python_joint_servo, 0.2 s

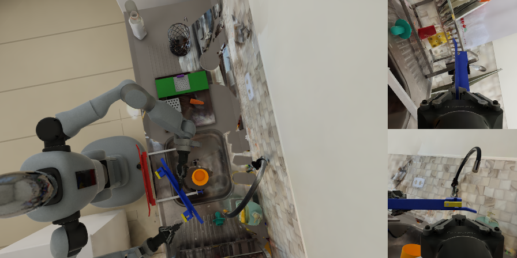R joints 74 -50 -131 114 33 27 -22, 428 -301 163, 87 44 22, 38 -89 25, 0. L joints 161 69 -76 -65 -137 25 71, 455 -142 141, -26 -96 6, -30 14 94, 7. Camera 537 16 1456, 3 9 -100, 98 -19 1
right.servo_j([1.285, -0.880, -2.287, 1.994, 0.569, 0.468, -0.379])
right.gripper.move(0.000)
left.servo_j([2.806, 1.209, -1.334, -1.138, -2.394, 0.443, 1.248])
left.gripper.move(0.007)

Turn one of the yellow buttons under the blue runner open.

right.servo_j([1.286, -0.883, -2.286, 1.994, 0.568, 0.467, -0.382])
left.gripper.move(0.000)
